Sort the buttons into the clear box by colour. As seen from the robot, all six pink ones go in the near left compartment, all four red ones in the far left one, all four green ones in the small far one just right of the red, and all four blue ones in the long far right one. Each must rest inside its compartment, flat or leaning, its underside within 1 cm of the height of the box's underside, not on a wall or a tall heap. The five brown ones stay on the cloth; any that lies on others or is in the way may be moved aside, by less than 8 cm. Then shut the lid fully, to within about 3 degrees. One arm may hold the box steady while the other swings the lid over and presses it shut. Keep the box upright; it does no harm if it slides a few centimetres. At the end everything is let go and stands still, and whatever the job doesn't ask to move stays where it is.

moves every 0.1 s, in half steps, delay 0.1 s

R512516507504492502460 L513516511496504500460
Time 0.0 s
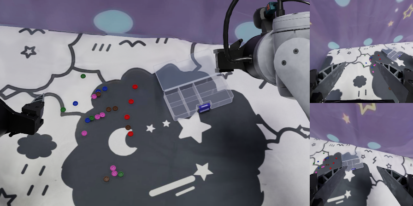C560 R540666368492583555599503511079e588619266 L445667351518559579597501477079e396648236

R525530517510486504460 L523534523494508502460
R555564525514478503460 L544562544490514504460e491486572
R570584535518466505460e523476483 L559582559484518507472e497482598
R586598536520462503467e510482498 L559590567484522509485
R596596541524462503485 L563586569484522507495
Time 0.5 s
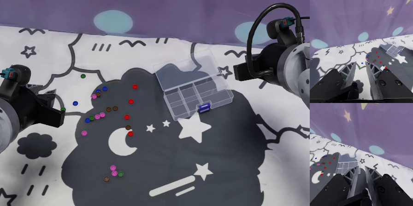C560 R546677376474573563594505533008e590618264 L455681360525567570594502466023e397646250

R584584536520468503500 L561588567484520507500
R563572529514476501500 L565586569484520507500
R531544525510484502500 L555576559486516507500
R519530515504492502500 L547562552490514506500e554468582
R502512510 L532542535492510504500e537472558
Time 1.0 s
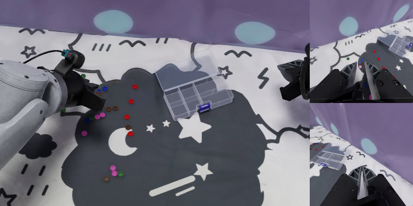C560 R562694383456562565583500556000e583621271 L470703376532577556586500450020e409642273

R500504504 L517524521494506504500
R496498502 L509510512
L504504504
hold
hold
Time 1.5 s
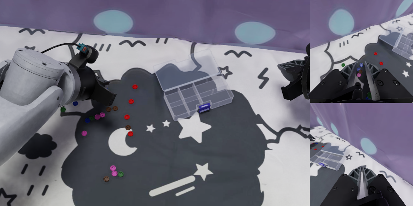C560 R563694384455562565583500556000e580622273 L473707380533579552585500447020e414639281

hold
L500506498
L500512496
L500516496
L500518494
L500516496
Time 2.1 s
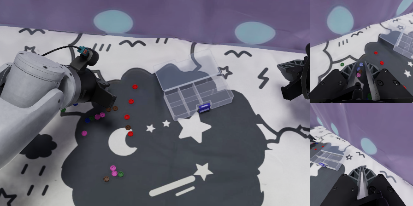C560 R562694384455562565583500556000e580622273 L474709380533579552584500446020e415639281

L500516496
L500512496
L500510498
L502508498
L500500500
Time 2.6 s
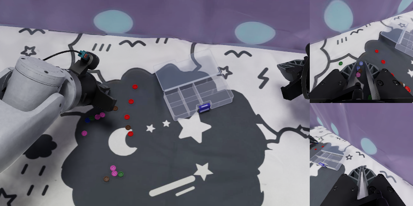C560 R562694384455562565583500556000e580622273 L474711379533579552584500446020e415639281

L500500500
hold
hold
L500502500500500500486
L500504500500500500486
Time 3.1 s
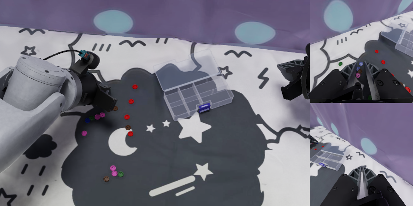C560 R562694384455562565583500556000e580622273 L474711380533579552584500446016e416639281

L500504498500500500494
hold
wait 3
L498490498
L498480498
L526466503502498498500
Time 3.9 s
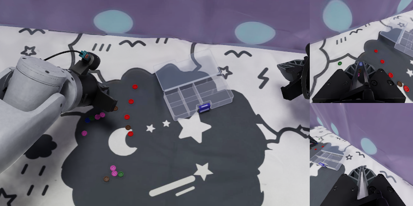C560 R562694384455562565583500556000e580622273 L474711379533579552584500446010e416640281

L554456505504498498500
L606458503506498494500
L638462505508496494500
L656476501508498492500
L654488501508498492500
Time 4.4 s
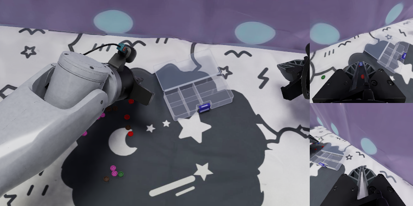C560 R562694384455562565583500556000e580622273 L495703379533576556586501449010e427641282

L630498502506496496500
L614500501506498496500
L574504502
L544510500
L518504503
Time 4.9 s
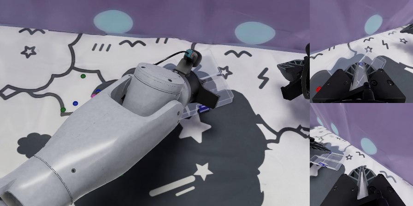C560 R562694384455562565583500556000e580622273 L522704379534572560587500450010e449639284

L508498502
L502494504
L500496504
L500496504
L500496504
L502496504
hold
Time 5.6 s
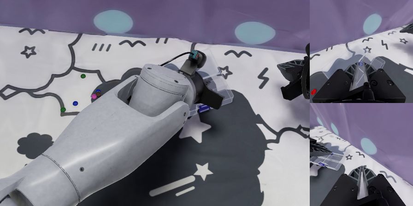C560 R562694384455562565583500556000e580622273 L523705380534572560587500450010e451638285

hold
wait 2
L498502500502498498500
L498506498
L496510496500500500505
L494506500500500502505
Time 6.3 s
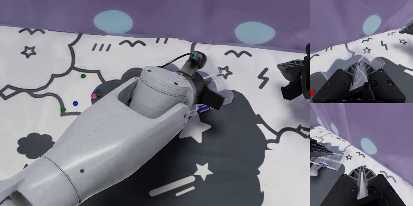C560 R562694384455562565583500556000e580622273 L524705380535571561587500451010e451639284

L496504500
hold
hold
hold
L470486499498492500506
L442470499496486500506
